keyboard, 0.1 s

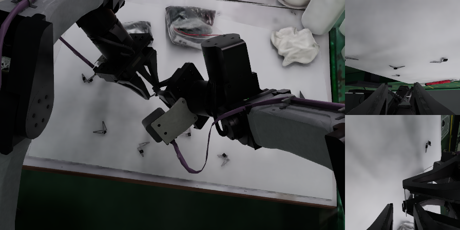R 9 647 335, -63 65 42, -54 -76 36, 20. L -16 653 347, 53 77 -36, 55 1 83, 25. Camera 720, 4 91 41, 100 -4 0

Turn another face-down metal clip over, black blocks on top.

R> r1 w1 x6 L> x3
